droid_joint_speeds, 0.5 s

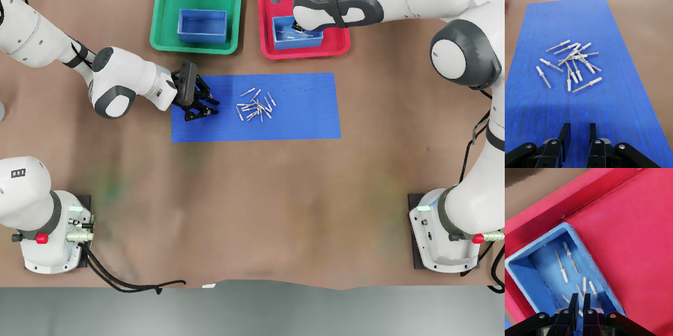R joints 20 39 15 -100 -12 137 -24, 553 -154 54, 0 1 -100, 91 -42 0, 9. L joints 16 51 -42 -144 46 196 40, 313 104 17, -7 -69 -72, -99 11 0, 24. Camera -158 -23 1257, 23 1 -97, 0 -100 -1

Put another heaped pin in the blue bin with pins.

[0.19, -0.26, 0.00, -0.28, 0.07, 0.03, 0.55, 0.89, 0.00, 0.00, 0.00, 0.00, 0.00, 0.00, 0.00, 0.72]
